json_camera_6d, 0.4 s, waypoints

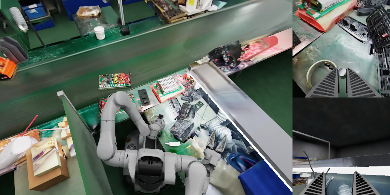R 472 237 1042, 44 -87 22, 89 39 -25, 59. L 131 197 1398, 25 -8 96, 92 34 -21, 16. Camera 1346, 1 -56 -83
{"right": {"position": [0.472, 0.237, 1.042], "rotation": [-0.131, -0.309, -0.942, 0.887, 0.389, -0.251], "gripper": 0.059}, "left": {"position": [0.131, 0.197, 1.398], "rotation": [0.314, -0.935, -0.162, 0.915, 0.344, -0.209], "gripper": 0.016}}

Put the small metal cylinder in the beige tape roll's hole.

{"right": {"position": [0.473, 0.237, 1.041], "rotation": [-0.129, -0.310, -0.942, 0.887, 0.388, -0.250], "gripper": 0.060}, "left": {"position": [0.091, 0.160, 1.434], "rotation": [0.188, -0.967, -0.172, 0.968, 0.212, -0.134], "gripper": 0.000}}
